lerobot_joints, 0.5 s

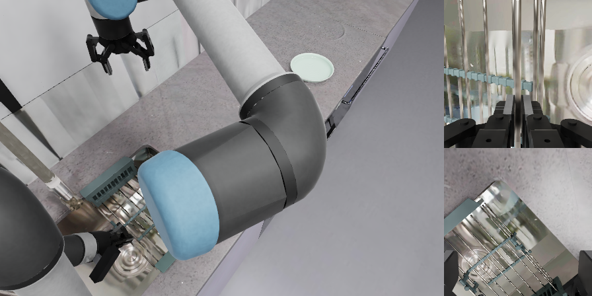R joints -205 -115 106 -81 -90 19, 332 -304 379, 0 0 -100, -68 -73 0, 85. L joints -255 -56 158 -223 -100 106, 184 -25 -11, -4 -53 -85, 4 85 -53, 5. Camera -211 6 856, 35 -45 -82, -79 -61 0
{"right_j1.pos": -204.5, "right_j2.pos": -115.4, "right_j3.pos": 106.3, "right_j4.pos": -80.6, "right_j5.pos": -89.9, "right_j6.pos": 18.6, "right_grip.pos": 100, "left_j1.pos": -254.5, "left_j2.pos": -55.9, "left_j3.pos": 158.3, "left_j4.pos": -222.7, "left_j5.pos": -100.0, "left_j6.pos": 105.8, "left_grip.pos": 6}

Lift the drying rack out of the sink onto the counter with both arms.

{"right_j1.pos": -203.8, "right_j2.pos": -114.3, "right_j3.pos": 107.5, "right_j4.pos": -81.8, "right_j5.pos": -90.1, "right_j6.pos": 17.7, "right_grip.pos": 100, "left_j1.pos": -254.3, "left_j2.pos": -55.8, "left_j3.pos": 158.7, "left_j4.pos": -223.2, "left_j5.pos": -100.1, "left_j6.pos": 106.0, "left_grip.pos": 0}
